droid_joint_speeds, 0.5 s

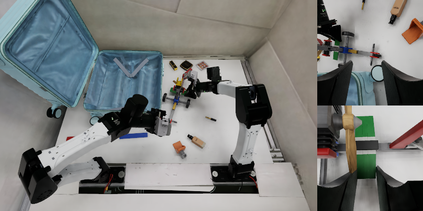R joints 8 120 75 -6 -50 -44, 451 -125 34, 28 82 -51, 94 -33 0, 32. L joints -48 65 49 -19 26 55, 197 20 188, 18 -84 -52, -83 15 -53, 51. Camera -115 39 850, 51 0 -86, -1 -100 -1

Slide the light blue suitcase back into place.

[0.00, 0.00, 0.00, 0.00, 0.00, 0.00, 0.78, 0.06, 0.20, 0.36, -0.29, -0.23, -0.56, 0.45]
